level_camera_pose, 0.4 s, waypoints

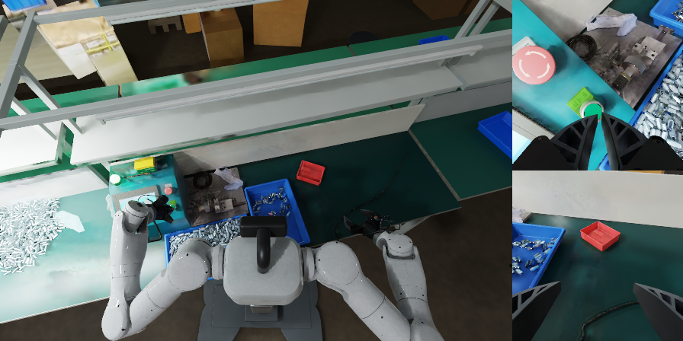R 421 1093 423, -32 56 76, 93 1 38, 80. L -395 1084 460, 20 85 49, 80 14 -59, 14. Camera 1314, -1 85 52, 100 1 0
R605773356468556576593501538080 L401771365520585549580514441014

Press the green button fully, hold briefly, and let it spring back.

L401773367521585549580514442000
